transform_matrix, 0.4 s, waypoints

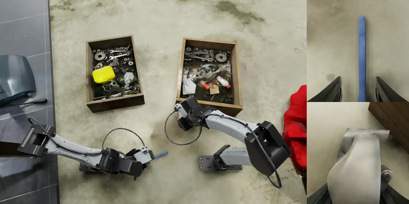R 211 -134 36, 27 21 -94, 61 -79 0, 51. L 17 68 38, 28 -58 -77, -91 -42 -1, 41. Camera -125 15 916, 46 2 -89, 0 -100 -2
right matrix: 0.742 0.612 0.273 0.211 0.576 -0.791 0.206 -0.134 0.342 0.005 -0.940 0.036; gripper: 0.051
left matrix: 0.311 -0.910 0.275 0.017 -0.702 -0.415 -0.579 0.068 0.641 -0.013 -0.767 0.038; gripper: 0.041

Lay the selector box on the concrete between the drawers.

right matrix: 0.739 0.624 0.255 0.209 0.589 -0.781 0.206 -0.134 0.328 -0.002 -0.945 0.032; gripper: 0.000
left matrix: 0.295 -0.913 0.282 0.017 -0.663 -0.408 -0.627 0.056 0.688 -0.002 -0.726 0.031; gripper: 0.036
